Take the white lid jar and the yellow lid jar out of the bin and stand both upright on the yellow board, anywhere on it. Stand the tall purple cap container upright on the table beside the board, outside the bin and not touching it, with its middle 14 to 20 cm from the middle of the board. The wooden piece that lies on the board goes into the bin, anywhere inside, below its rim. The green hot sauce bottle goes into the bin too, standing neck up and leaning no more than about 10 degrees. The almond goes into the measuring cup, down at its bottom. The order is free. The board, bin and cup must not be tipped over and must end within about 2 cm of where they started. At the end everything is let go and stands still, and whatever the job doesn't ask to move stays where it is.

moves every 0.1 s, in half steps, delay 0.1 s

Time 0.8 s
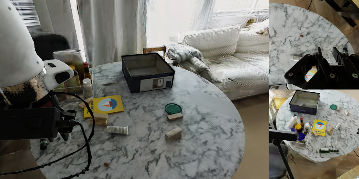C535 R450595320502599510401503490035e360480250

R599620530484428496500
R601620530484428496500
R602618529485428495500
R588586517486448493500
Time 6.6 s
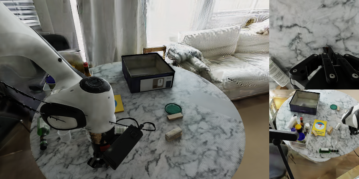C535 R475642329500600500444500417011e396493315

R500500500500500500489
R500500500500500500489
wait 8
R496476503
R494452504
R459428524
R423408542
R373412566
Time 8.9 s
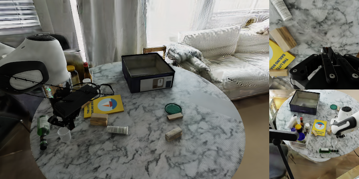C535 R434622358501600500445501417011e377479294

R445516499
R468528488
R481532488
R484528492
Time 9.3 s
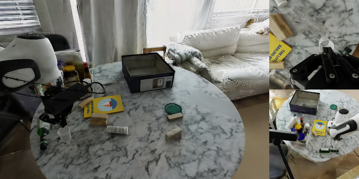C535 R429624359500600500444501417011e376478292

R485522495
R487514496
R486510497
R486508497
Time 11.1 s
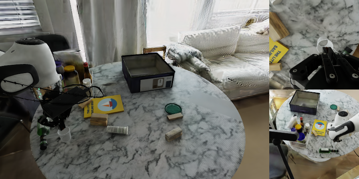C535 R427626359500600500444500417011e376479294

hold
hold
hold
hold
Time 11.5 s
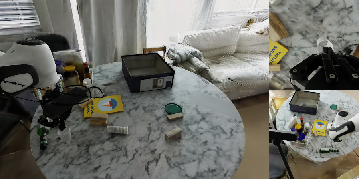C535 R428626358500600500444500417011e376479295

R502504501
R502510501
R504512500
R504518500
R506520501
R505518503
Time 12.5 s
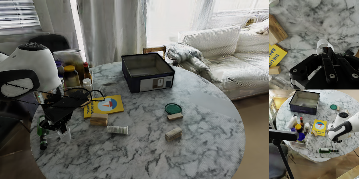C535 R428630358500600500443500418011e376480298

R501500507
R501500507
R501500507
R501500507
R501500507
R503500508
R504500506
R503502504
hold
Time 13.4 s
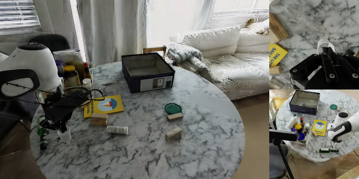C535 R428630358500600500444500417011e376480298

hold
hold
hold
hold
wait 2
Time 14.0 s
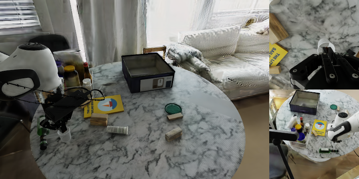C535 R428630359500600500444500417011e376480299

hold
hold
hold
R500498500500500500514
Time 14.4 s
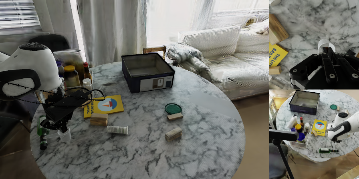C535 R429630358500600500444500417011e376480299

R498498499500500500507
R497498501500500500507
hold
hold
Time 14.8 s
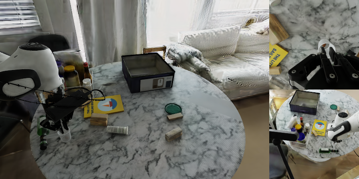C535 R429630359500600500444500417018e376480299

hold
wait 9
R498476504
R496452507
R480428544504516502500
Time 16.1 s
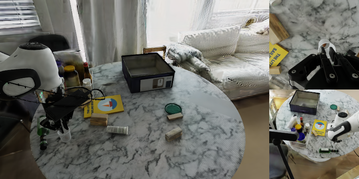C535 R429629359501600500444500417018e376480298

R468410578505532503500
R450408614510542503500
R439412635508548502500
R436422645507552504500
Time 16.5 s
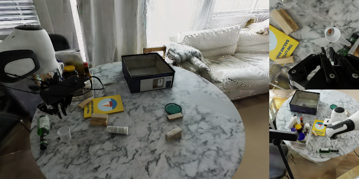C535 R424615374501600504430504428018e374478293

R437430648505554503500
R441436649504554504500
R444440653506556505500
R446446657505556507500
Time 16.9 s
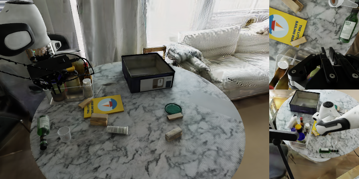C535 R414602396501600510414506449018e371478295

R447450659504556506500
R446452661503556508500
R447452664503556508500
R448454662504554509500
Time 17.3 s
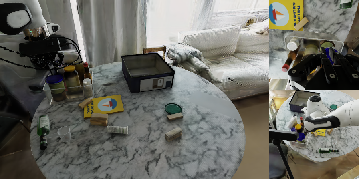C535 R406592415502599514404505472018e369480302

R450456658504552509500
R456468641503546508500
R462478626503542508500
R474510592499530506500
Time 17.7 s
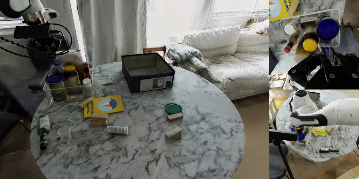C535 R398582438502598518400502499018e366485314

R482536563498518504500
R491542536496510503500
R496534522496506503500
R496520518
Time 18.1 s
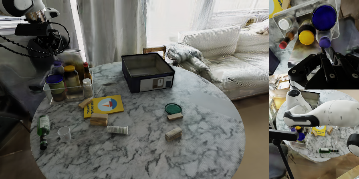C535 R397586444502599517400501506018e365488320

R495510515
R496508513
R495510511
R496512507
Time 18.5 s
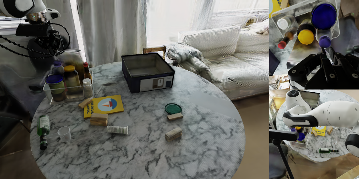C535 R396585445502598518400501507018e365489321

R497510505
R497510505
R497508505
R497510505
R497510505
R497510505
R497510505
R497510505
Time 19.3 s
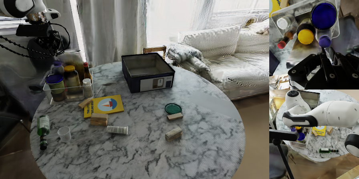C535 R396586445502598518400500507018e365489321

R498508504
R499506502
hold
hold
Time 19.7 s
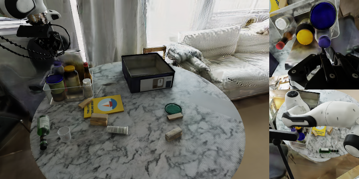C535 R396587446501599517400500507018e365490322

hold
hold
R501498498500500500540
R501498498500500500540
R501498498500500500538
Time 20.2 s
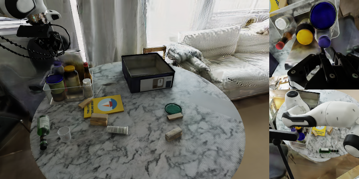C535 R396587446501599517400500507025e365490323

R501500498500500500529
R501500498500500500520
R500500500500500500511
hold
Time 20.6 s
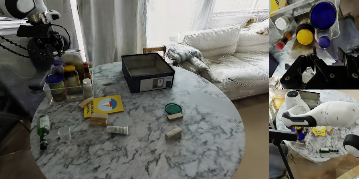C535 R396587446501599517400500508058e365490323

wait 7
R498520499
R498536499
R500542500
R500544500
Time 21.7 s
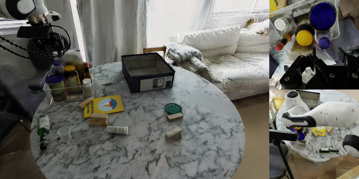C535 R396590446501599515400499508059e364491324

R502540501
R502534501
R500530500505496498500
R498520499505496498500
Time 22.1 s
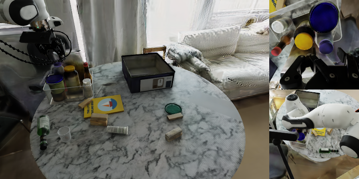C535 R396595446501599515400500509059e364492326

R498518499505496498500
R496518498504496500500
R496522498504496500500
R496522498504496500500
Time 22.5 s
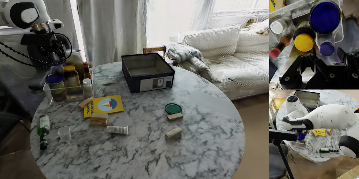C535 R396597446502599515400500509059e364493327

R496518498504496500500
R496512498504496500500
R496506498506496501500
R496504498506496501500
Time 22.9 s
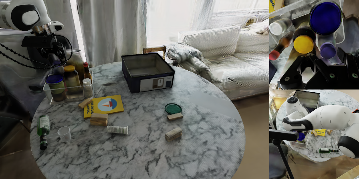C535 R396599446502599515400500509059e364494327

R496502498506494501500
R495504497504494500500
R495504497504494500500
R496504496504494500500
R496504496504494500500
R496504496504494500500
R496502496504494500500
R495502497504494500500
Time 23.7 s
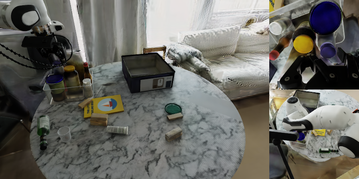C535 R396599446502599515400500509059e364494327

R496502496
R497500496
R498500495
R498500495
R498500495504498500460
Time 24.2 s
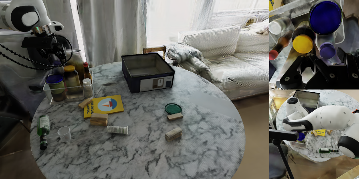C535 R396600446502599515400501508059e364494327

R497498496504498500460
R498498495504498502460
R498498495504498502460
R498498495502498501463
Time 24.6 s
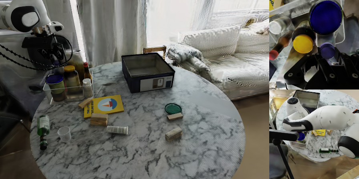C535 R396600446502599516400501508038e364494327

R498498495502498501463
R498498495502498501463
R498498495
R498498495
R498498495
R498498495
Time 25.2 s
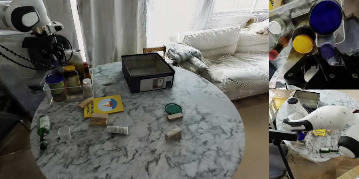C535 R396600446502599516400501508038e364494327

R498498495
R498498495
R497498496
R497498496
